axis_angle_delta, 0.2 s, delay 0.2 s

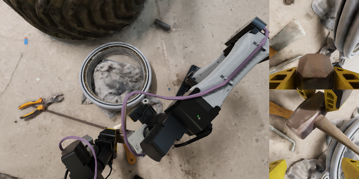R 129 3 192, 36 30 -88, 91 -33 26, 73. L 194 92 132, 1 -59 -81, 45 -72 53, 41. Camera 158 -4 723, 10 -18 -98, -87 -50 0

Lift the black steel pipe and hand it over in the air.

right position: 8.3 -5.9 1.2; rotation: -0.10 0.19 -0.98 11.5; gripper: 7.4
left position: -0.3 1.4 -2.7; rotation: 0.36 -0.41 -0.84 29.3; gripper: 0.0
